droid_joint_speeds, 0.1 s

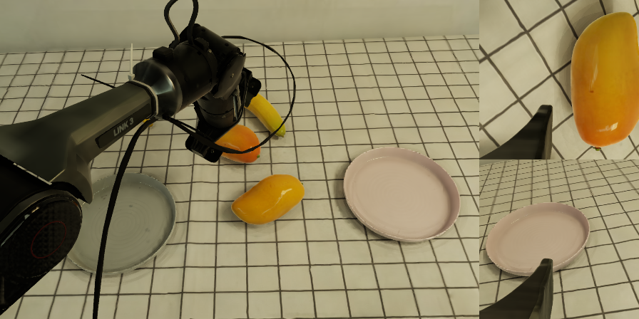R joints -5 0 2 7 21 5, 177 -300 146, 94 -4 -34, -9 -99 -14, 100. L joints -34 122 -104 15 53 -97, 471 70 102, 41 -2 -91, 78 -51 36, 93. Camera 23 31 579, 62 3 -78, 0 -100 -4

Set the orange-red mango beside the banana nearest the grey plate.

[0.00, 0.00, 0.00, 0.00, 0.00, 0.00, 0.00, 0.03, 0.25, -0.09, 0.02, -0.15, -0.04, 0.08]
